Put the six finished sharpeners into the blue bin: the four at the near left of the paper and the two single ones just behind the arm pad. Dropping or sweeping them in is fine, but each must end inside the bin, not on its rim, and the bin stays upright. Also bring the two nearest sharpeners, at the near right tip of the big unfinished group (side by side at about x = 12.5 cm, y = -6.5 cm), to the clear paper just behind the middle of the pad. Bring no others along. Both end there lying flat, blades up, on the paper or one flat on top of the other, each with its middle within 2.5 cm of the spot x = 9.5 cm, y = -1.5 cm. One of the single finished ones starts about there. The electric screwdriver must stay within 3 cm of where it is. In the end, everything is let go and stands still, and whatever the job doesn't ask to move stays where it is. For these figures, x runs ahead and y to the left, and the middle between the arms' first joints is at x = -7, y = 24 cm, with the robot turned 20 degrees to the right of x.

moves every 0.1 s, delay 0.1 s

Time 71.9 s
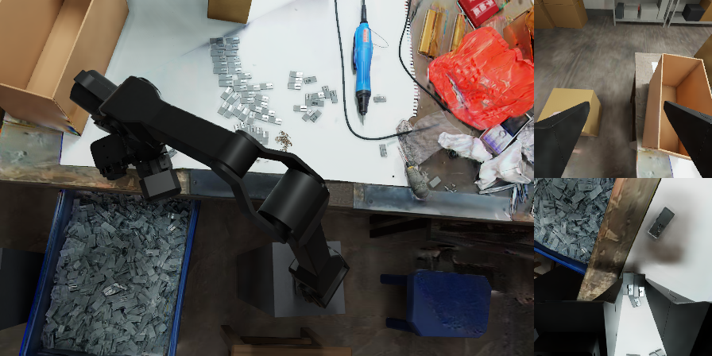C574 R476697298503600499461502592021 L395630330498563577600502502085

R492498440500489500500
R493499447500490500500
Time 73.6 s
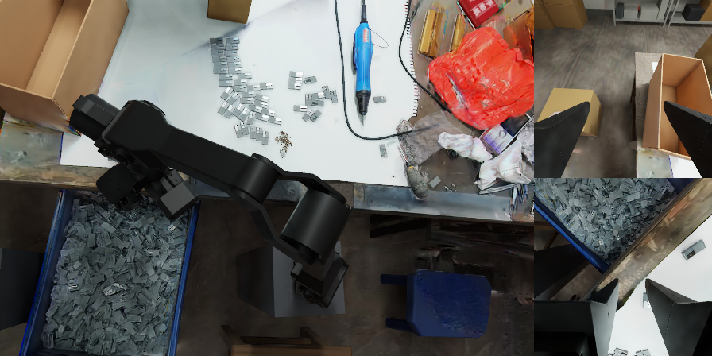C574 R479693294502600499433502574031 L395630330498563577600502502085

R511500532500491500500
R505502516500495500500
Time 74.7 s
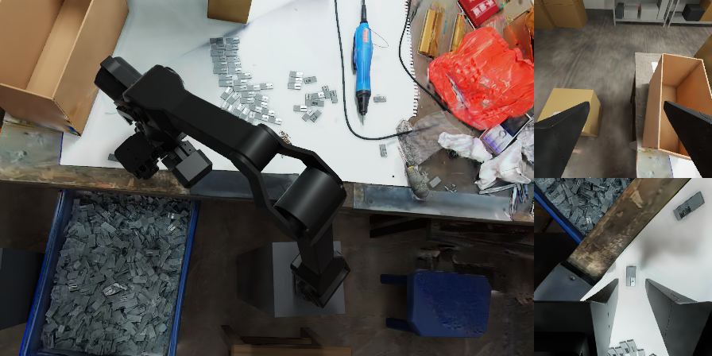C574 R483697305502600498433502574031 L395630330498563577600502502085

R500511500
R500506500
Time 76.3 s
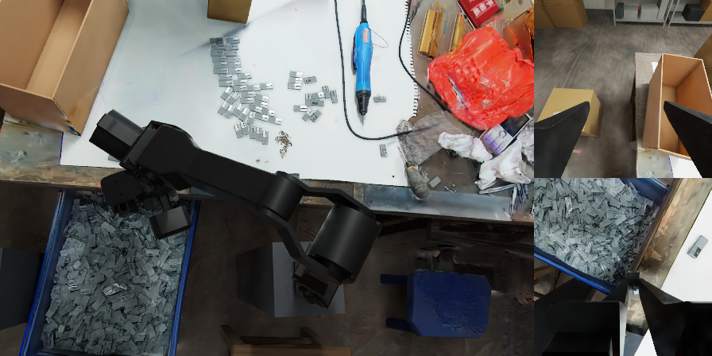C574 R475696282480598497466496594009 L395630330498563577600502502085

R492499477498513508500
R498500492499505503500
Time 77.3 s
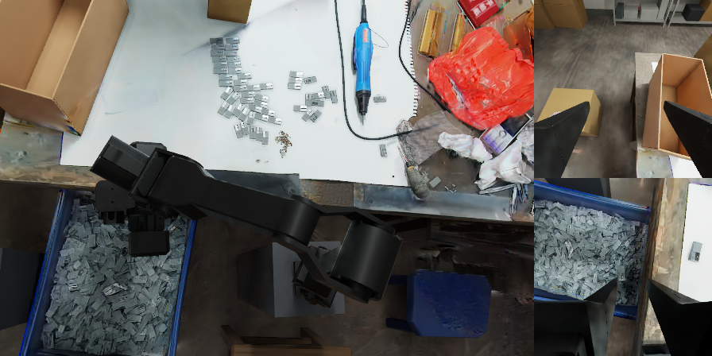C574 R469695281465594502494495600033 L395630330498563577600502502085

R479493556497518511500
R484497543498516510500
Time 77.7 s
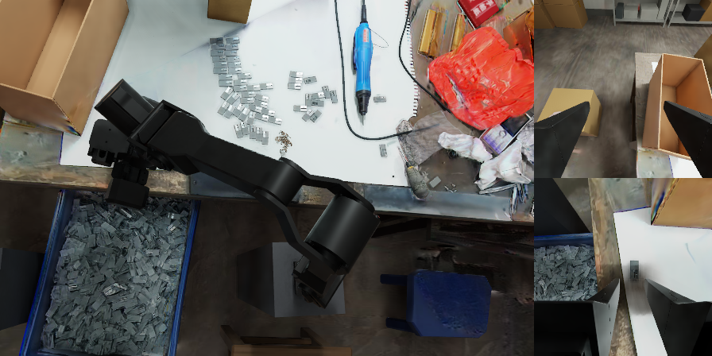C574 R462693300454588509518500598029 L395630330498563577600502502085

hold
hold
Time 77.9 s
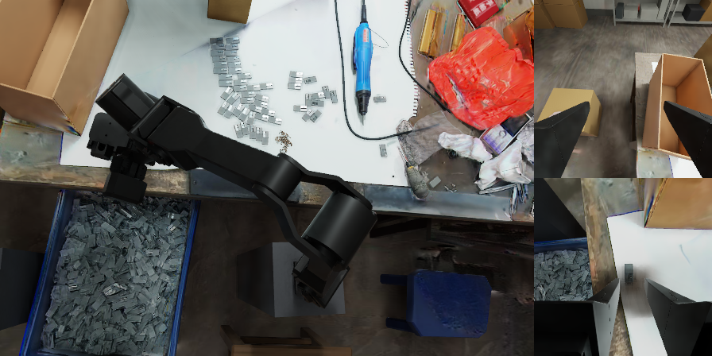C574 R462693301453588509519501598029 L395630330498563577600502502085

hold
hold
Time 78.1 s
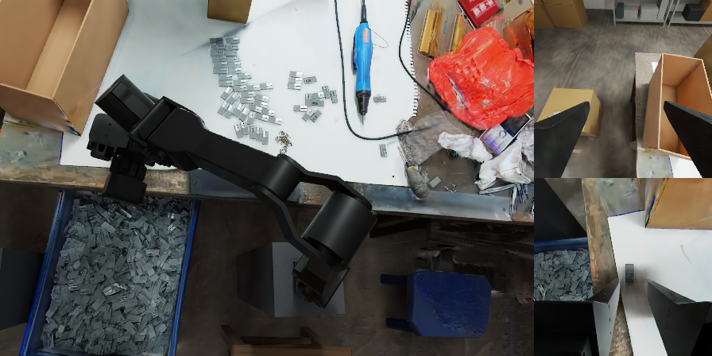C574 R462693301453588509519501598029 L395630330498563577600502502085

R496507500500499500500
R492513500
R491517501
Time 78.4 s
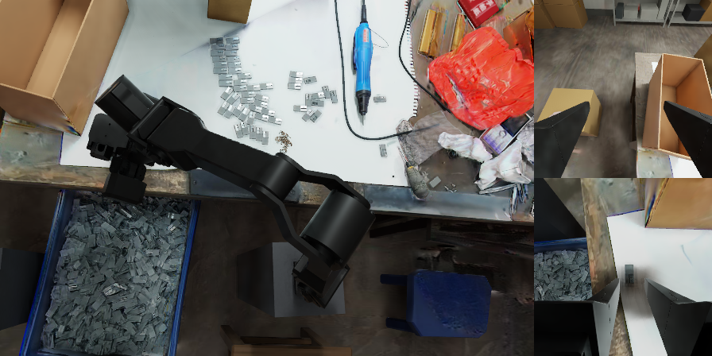C574 R461695301453588508519501598029 L395630330498563577600502502085

R491516501
R494511501
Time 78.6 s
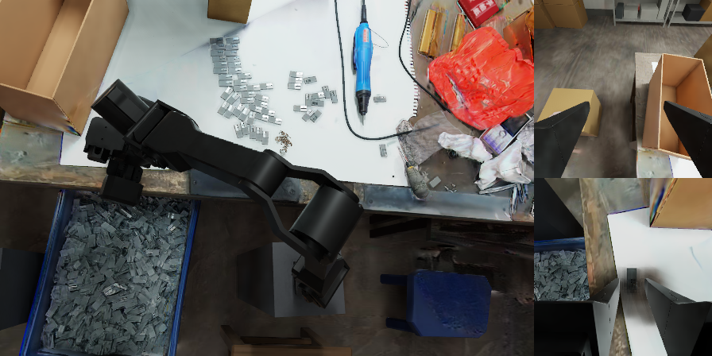C574 R459698301453588508518501598029 L395630330498563577600502502085

R496506501
R499503501500499500477
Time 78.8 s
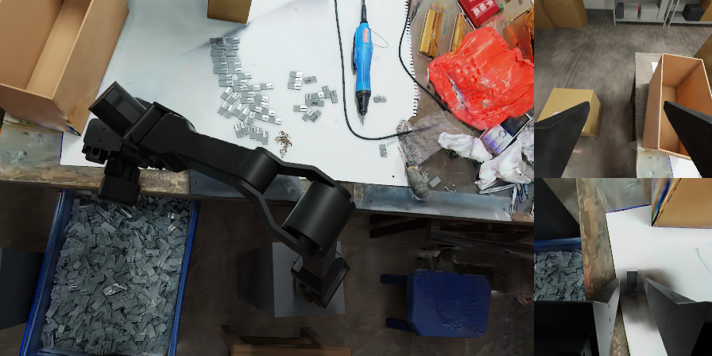C574 R458700301453588508518501598029 L395630330498563577600502502085

R499502500500499500477
R500501500500500499490
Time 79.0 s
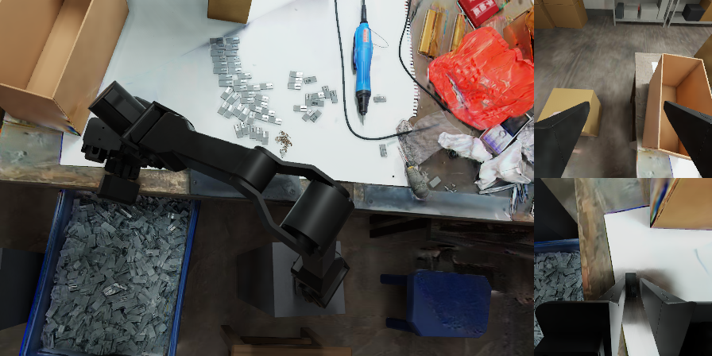C574 R458700302453588508518500598013 L395630330498563577600502502085

hold
hold
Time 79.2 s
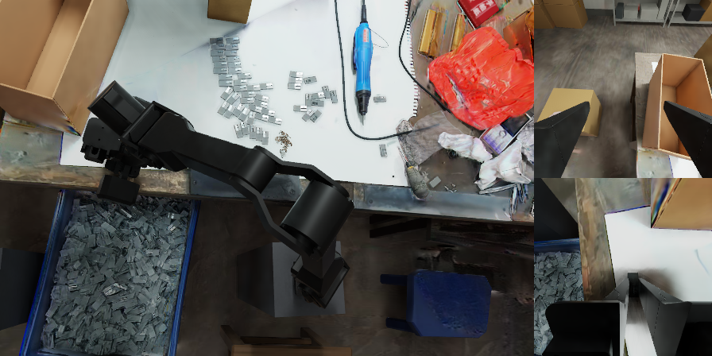C574 R458700302453588508518500598009 L395630330498563577600502502085

hold
hold
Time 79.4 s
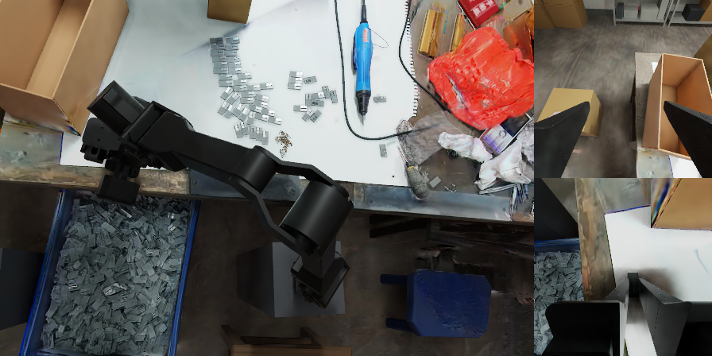C574 R458700302453588508518500598009 L395630330498563577600502502085

R500494500
R500486500
R498486482500500498500
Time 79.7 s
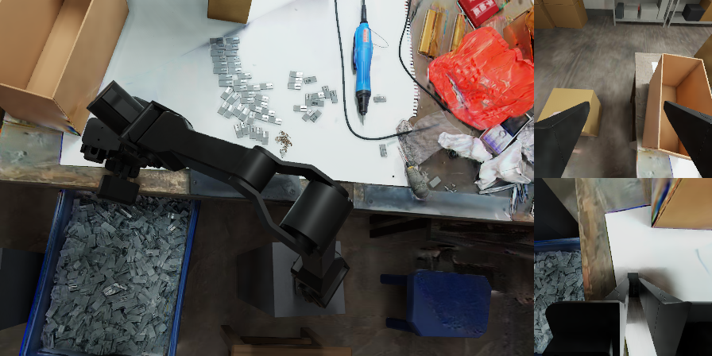C574 R458700301454588508518501598009 L395630330498563577600502502085

R496487465500499496500
R495492447499499493500
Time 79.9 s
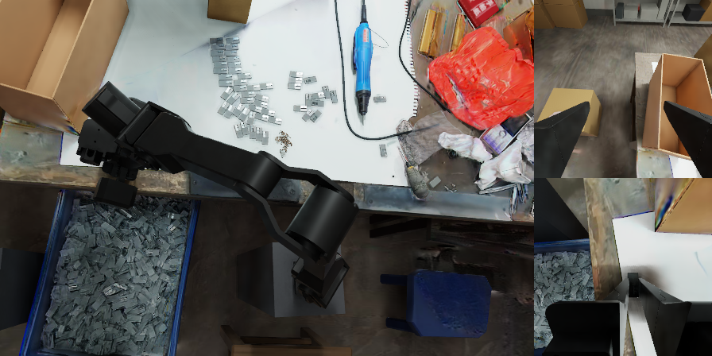C574 R457697297455589507517501599009 L395630330498563577600502502085

R496495442499500491500
R496497449499500492500
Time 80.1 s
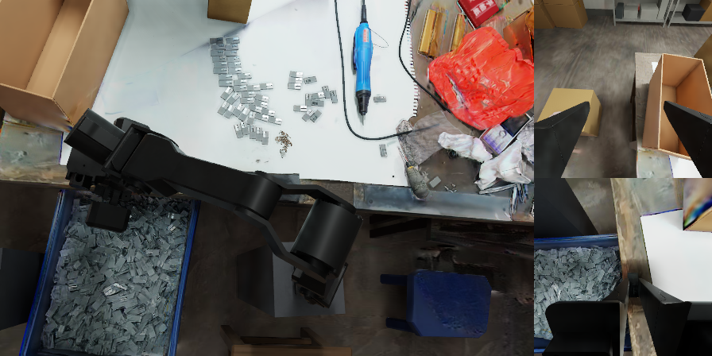C574 R456696286460592506516500599009 L395630330498563577600502502085

R497497459499499493500
R498498480500500497500
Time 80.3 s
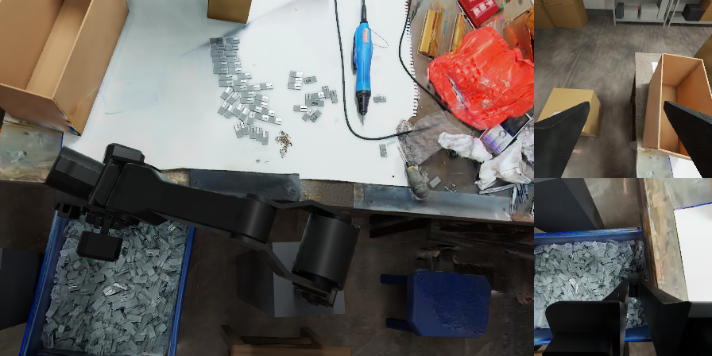C574 R455695276466594506516500599009 L395630330498563577600502502085

R499498494
hold
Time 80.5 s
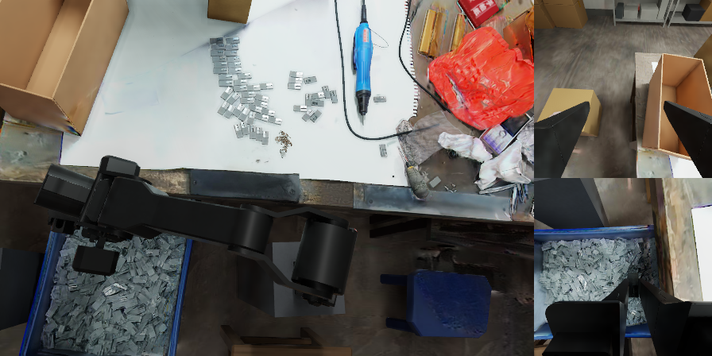C574 R455695272467594505515500599009 L395630330498563577600502502085

R500498502
R500498501
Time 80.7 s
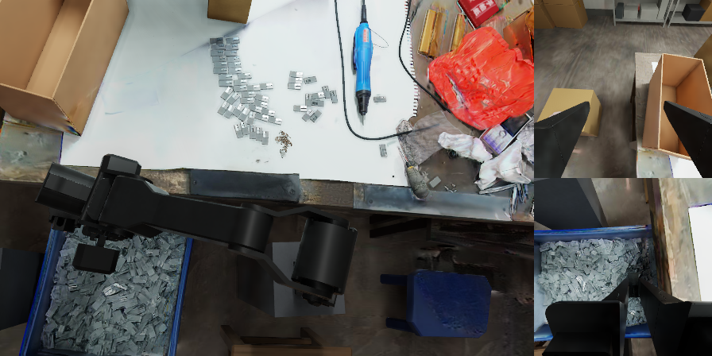C574 R455695273467594505516500599009 L395630330498563577600502502085

hold
hold
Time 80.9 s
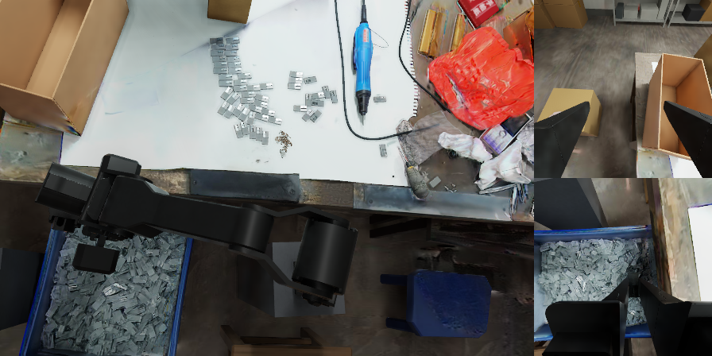C574 R455695273467594506516500599009 L395630330498563577600502502085

hold
hold
R512500508499500498534
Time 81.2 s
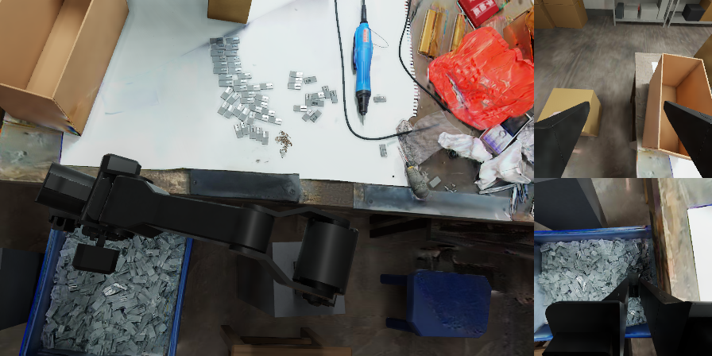C574 R455695273467594506516500599009 L395630330498563577600502502085

R524500515499499495534
R543499526499499493523
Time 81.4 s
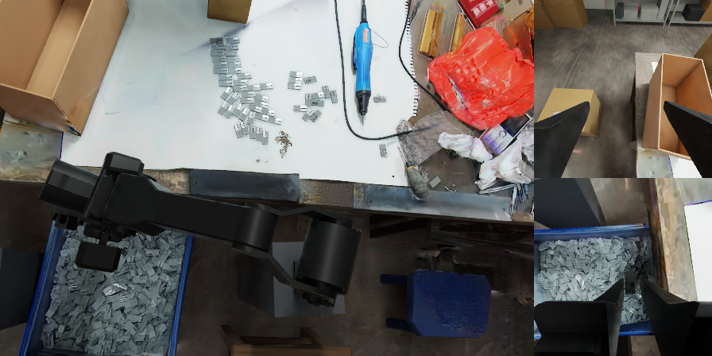C574 R458694275469595506516500599030 L395630330498563577600502502085

R555499533499499492500
R561499537499499492500
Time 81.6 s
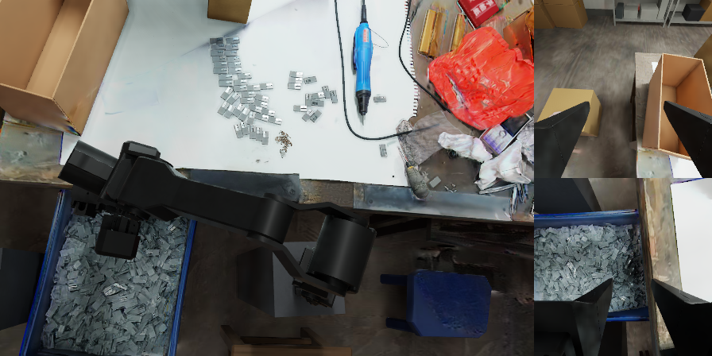C574 R467694280473596504515500599044 L395630330498563577600502502085

R561498537499499492500
R560498536498499492500
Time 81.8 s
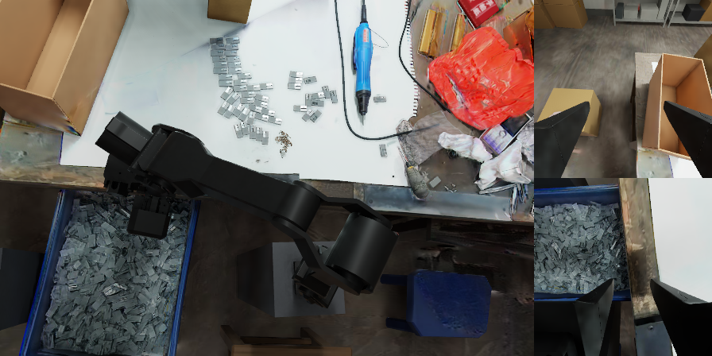C574 R479694288479598503515500599043 L395630330498563577600502502085

R560498536498499492500
R560499536499499492500
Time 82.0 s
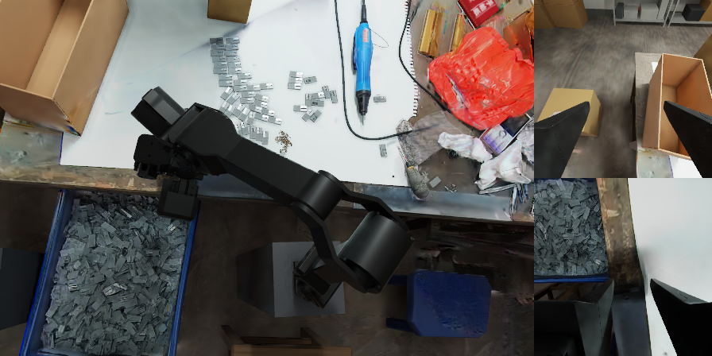C574 R491693295484599502514501599043 L395630330498563577600502502085

R560499537499499492500
R560499537499499492500
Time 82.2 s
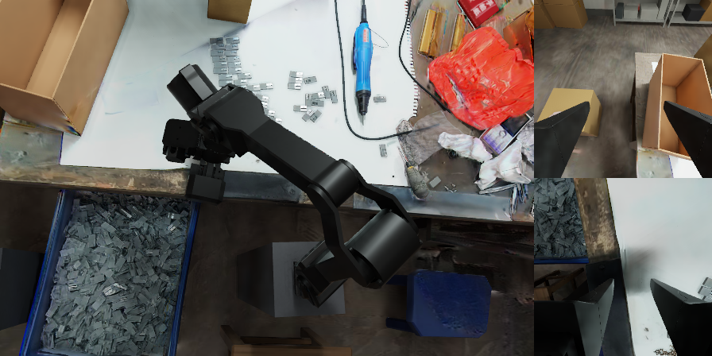C574 R503693302489599500514501599043 L395630330498563577600502502085

R561499538499499492500
R550502530499499493500
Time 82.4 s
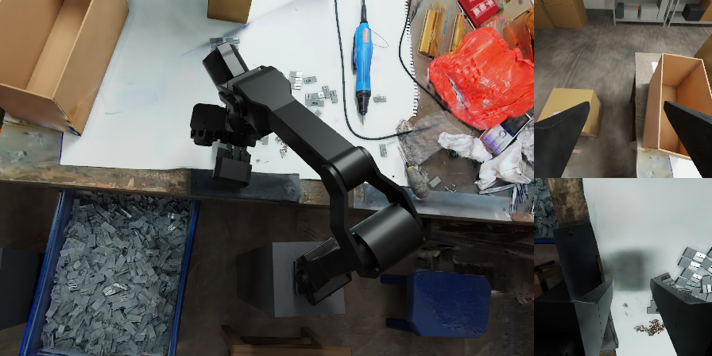C574 R515692309494600499514502599043 L395630330498563577600502502085

R538503523499499494500
R518502511499499496500
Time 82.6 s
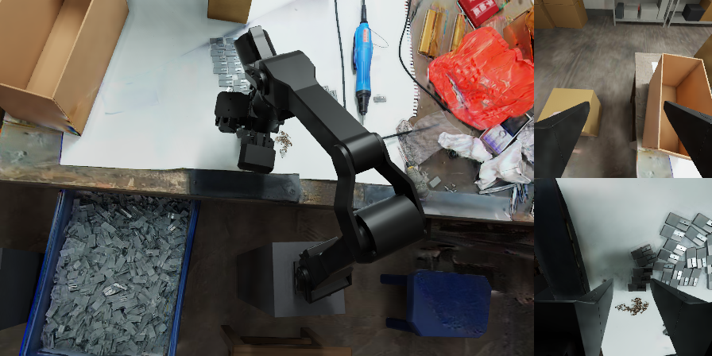C574 R525693315499600499513502599043 L395630330498563577600502502085

R506500504
hold
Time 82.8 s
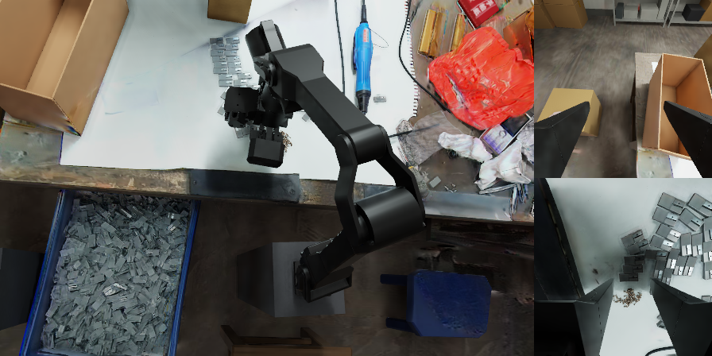C574 R528693317501600498512502599043 L395630330498563577600502502085

hold
hold
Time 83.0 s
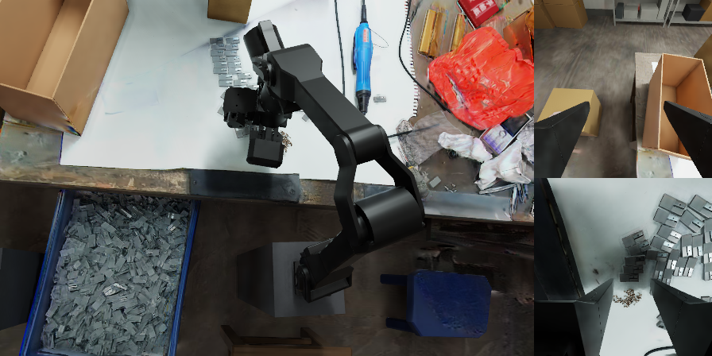C574 R528693317501600498511502599043 L395630330498563577600502502085

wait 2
R501509501
R503518501
R503520500
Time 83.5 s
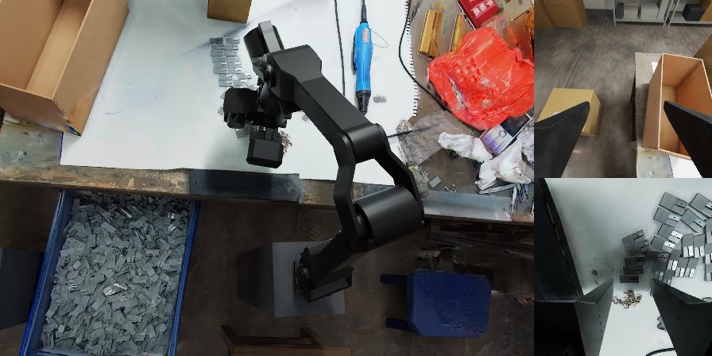C574 R528695317501600498512502599043 L395630330498563577600502502085

R501517500
R500511500
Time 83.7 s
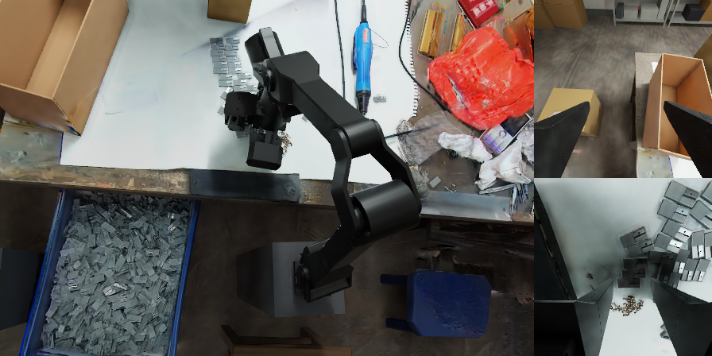C574 R529699317501600498512502599043 L395630330498563577600502502085

R500507500
R500503500500500501475
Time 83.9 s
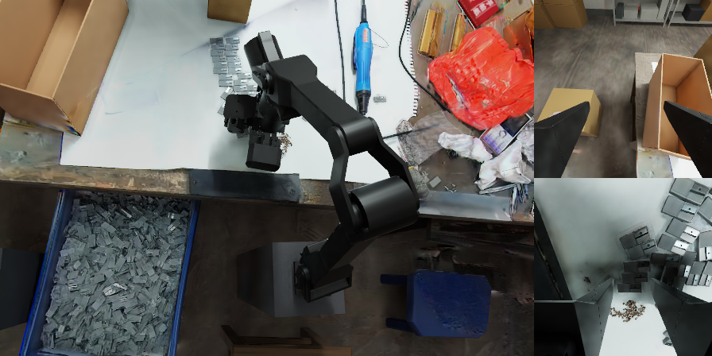C574 R529701317501600498512502599043 L395630330498563577600502502085

R500502499500500501475
R500502499500500500488
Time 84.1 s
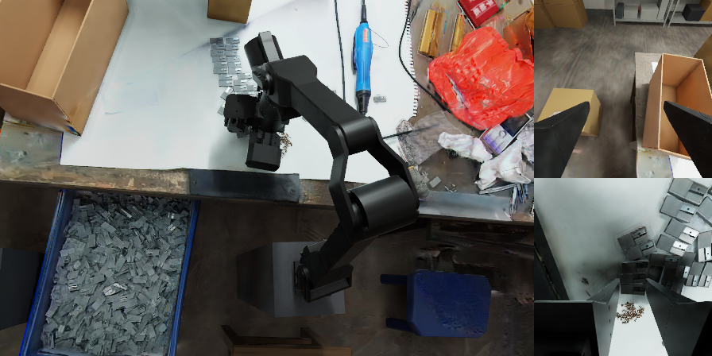C574 R529701317501600499512501599027 L395630330498563577600502502085

R501501499499500500494
R500501499499499500494
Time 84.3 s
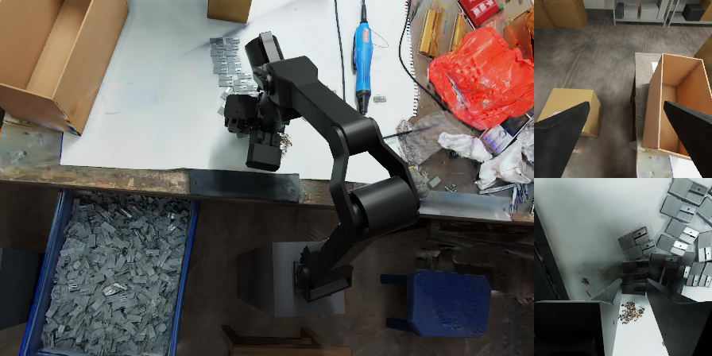C574 R529701317501600499512501599024 L395630330498563577600502502085

R500501499500500500494
R500501499500500499504
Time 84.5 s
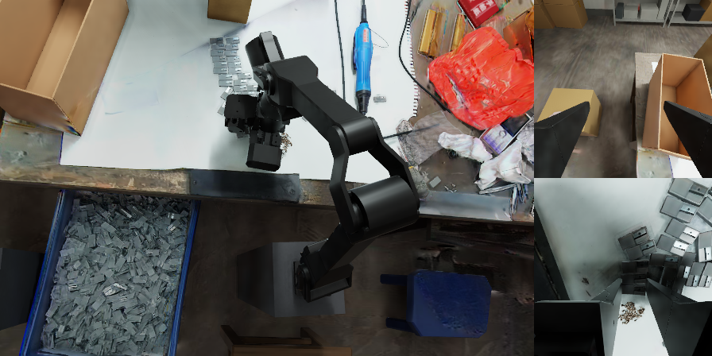C574 R529701317500600498512502599024 L395630330498563577600502502085

hold
hold
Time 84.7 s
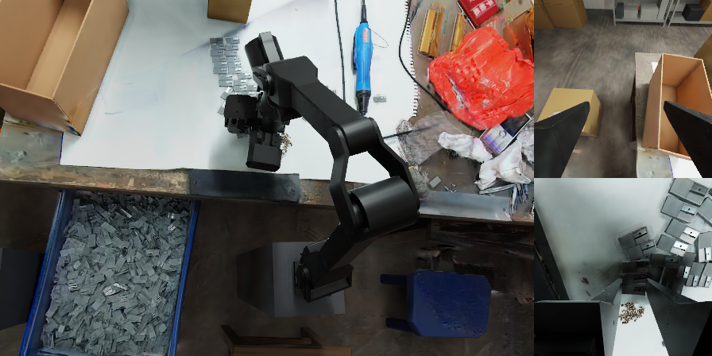C574 R529701317501600499512501599024 L395630330498563577600502502085

hold
R500496498
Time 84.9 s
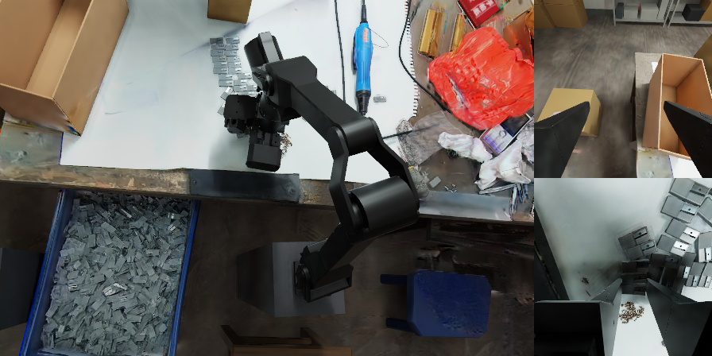C574 R529701317501600499512501599024 L395630330498563577600502502085

R500491496
R497492489
R495494482
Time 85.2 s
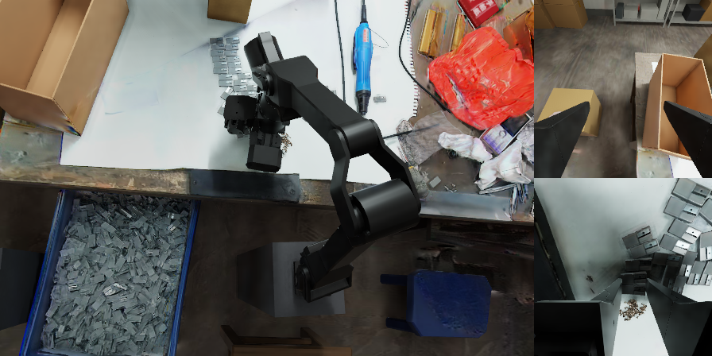C574 R529699316501600498511502599024 L395630330498563577600502502085

R487499478
R480500479
